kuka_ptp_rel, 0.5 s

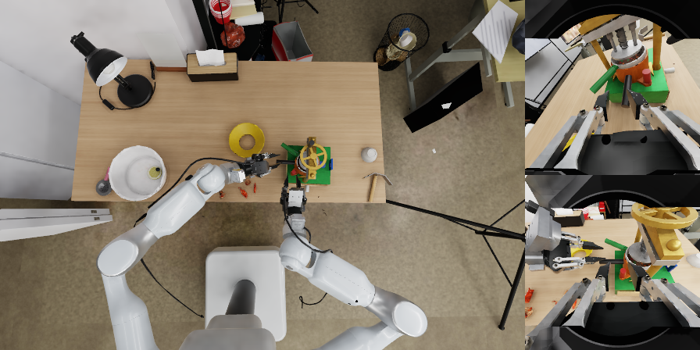R joints 12 29 -49 123 108 -14 66, 584 -223 177, 85 -4 -53, -5 -100 0, 33. L joints -29 -74 82 -63 -69 -2 24, 665 -179 124, 31 -83 -46, -93 -17 -33, 33. Camera 474 -110 1127, 13 0 -99, -2 -100 0

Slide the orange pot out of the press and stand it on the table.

R: PTP_REL {A1 -2.60, A2 -1.75, A3 -1.66, A4 0.67, A5 -3.13, A6 2.26, A7 -1.94}
R: GRIP(33.8)
L: PTP_REL {A1 -0.12, A2 0.22, A3 1.67, A4 1.39, A5 5.17, A6 -7.00, A7 2.54}
L: GRIP(34.4)
